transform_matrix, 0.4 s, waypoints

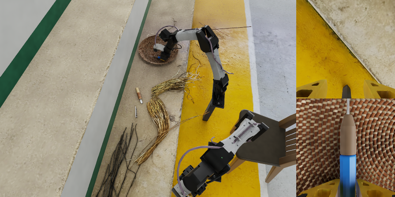R 428 -453 20, 33 -1 -94, 0 -100 1, 14. L 171 447 243, 25 32 -91, 79 -62 0, 35. Camera 292 605 1153, 12 -51 -85, -97 -23 0
right matrix: 0.944 -0.002 0.330 0.428 0.000 -1.000 -0.006 -0.453 0.330 0.006 -0.944 0.020; gripper: 0.014
left matrix: 0.563 0.786 0.254 0.171 0.719 -0.618 0.318 0.447 0.407 0.004 -0.913 0.243; gripper: 0.035

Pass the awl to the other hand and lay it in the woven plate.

right matrix: 0.948 -0.002 0.318 0.428 -0.002 -1.000 0.000 -0.453 0.318 -0.001 -0.948 0.024; gripper: 0.032
left gripper: 0.036
